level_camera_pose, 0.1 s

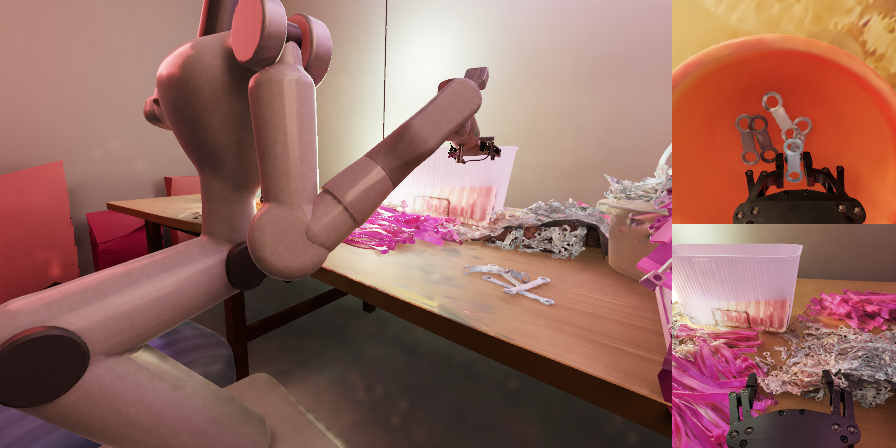R 321 0 794, 49 27 83, 86 -2 -51, 70. L -265 226 1316, 12 99 -3, -21 0 -98, 22. Camera 244, 0 20 98, 100 0 0
R580500449549527583586498449070 L434556579512599497479500402022

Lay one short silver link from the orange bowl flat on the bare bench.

L434556579511599497479500402022
